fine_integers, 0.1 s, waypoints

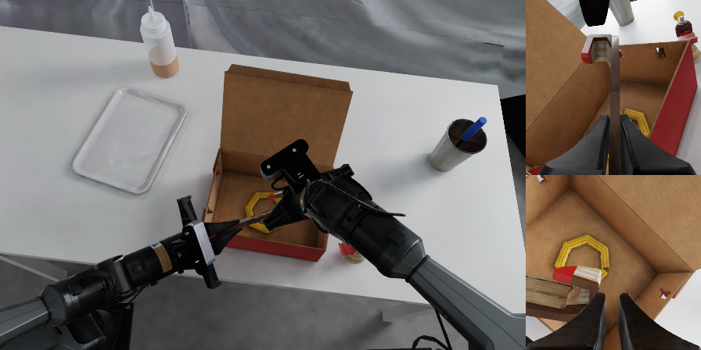R 269 -39 203, 41 16 -90, 65 -74 16, 10. L 205 66 154, 61 -71 -35, -78 -45 -44, 7. Camera -2 14 851, 42 2 -91, 14 -99 5
26892,-3940,20305,-28413,-11312,-7112,957,20491,6565,15404,18881,-15142,16486,671

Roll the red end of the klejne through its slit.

27360,-4249,20098,-28943,-8000,-6825,0,20517,6582,15417,18933,-15016,16483,0
